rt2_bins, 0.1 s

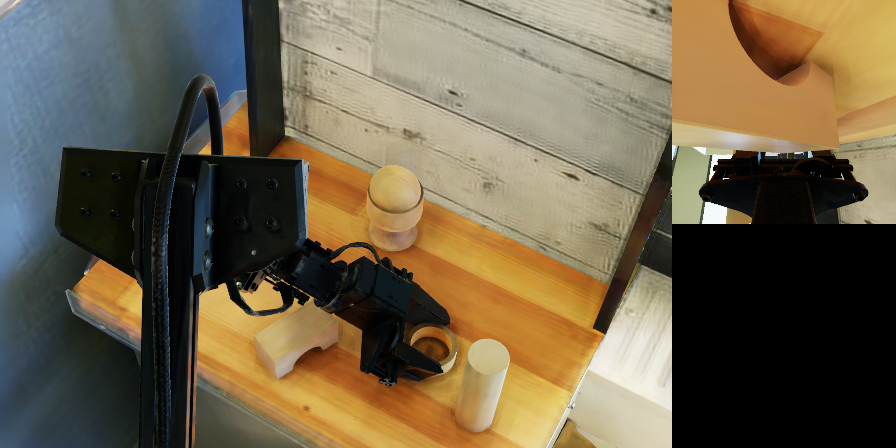R 344 47 18, 31 -72 -62, 92 40 0, 40. Camera -15 -104 681, 50 33 -80, 55 -84 0

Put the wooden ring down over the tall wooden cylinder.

0 126 126 142 127 128 126 255
